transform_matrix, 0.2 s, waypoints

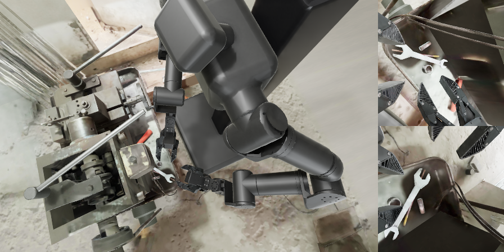R 269 133 89, 38 58 -72, 89 -44 12, 52. L 222 237 126, 54 -46 -70, -65 -76 0, 60. Camera 196 272 1164, -9 -22 -97, -92 38 0
right matrix: 0.250 0.890 0.382 0.269 0.685 -0.441 0.580 0.133 0.685 0.117 -0.719 0.089; gripper: 0.052
left matrix: 0.538 -0.646 0.542 0.222 -0.455 -0.764 -0.458 0.237 0.710 0.000 -0.705 0.126; gripper: 0.060

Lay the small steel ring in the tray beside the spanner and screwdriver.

right matrix: 0.260 0.877 0.405 0.245 0.634 -0.471 0.613 0.126 0.728 0.098 -0.679 0.109; gripper: 0.058
left matrix: 0.539 -0.645 0.542 0.222 -0.455 -0.764 -0.458 0.237 0.709 0.001 -0.705 0.126
